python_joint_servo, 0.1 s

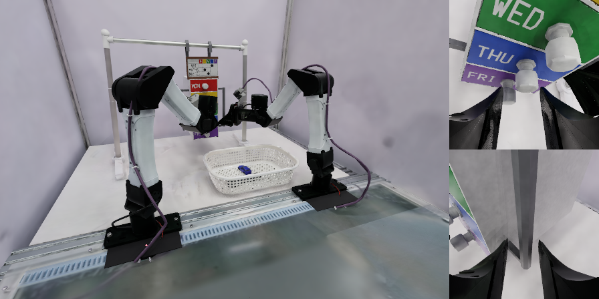R joints 17 103 48 54 -30 1, 445 -79 173, 69 73 -1, 73 -69 -2, 33. L joints -48 96 51 32 -40 -37, 386 18 173, 98 -12 -17, -3 -88 48, 40. Camera -499 243 456, 86 -30 -40, -33 -94 0
right.servo_j([0.304, 1.797, 0.846, 0.939, -0.515, 0.015])
right.gripper.move(0.033)
left.servo_j([-0.841, 1.681, 0.897, 0.565, -0.700, -0.645])
left.gripper.move(0.040)

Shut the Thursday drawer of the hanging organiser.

right.servo_j([0.299, 1.787, 0.840, 0.971, -0.477, -0.007])
right.gripper.move(0.036)
left.servo_j([-0.949, 1.511, 0.750, 0.522, -0.794, -0.704])
left.gripper.move(0.070)
